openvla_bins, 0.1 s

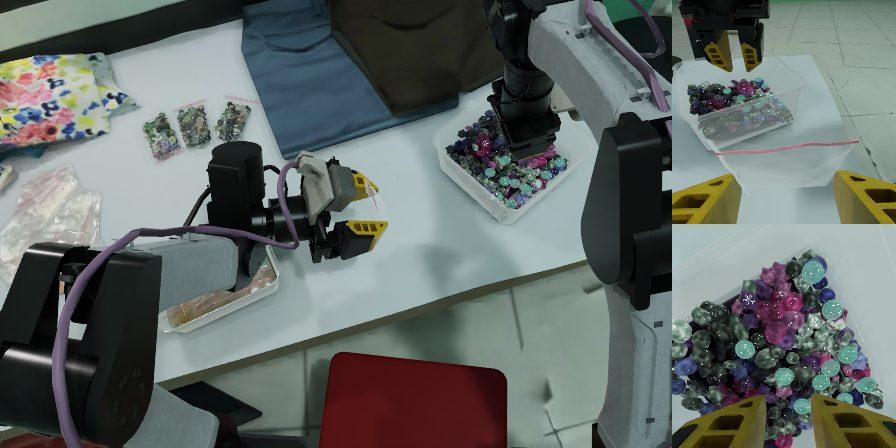R 257 -119 755, 24 37 90, 21 88 -42, 24. L 49 -19 697, 97 -12 20, 21 87 -46, 48. Camera 745, -12 -43 -90

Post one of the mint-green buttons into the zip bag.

128 128 128 128 128 127 66 128 128 128 128 128 128 119
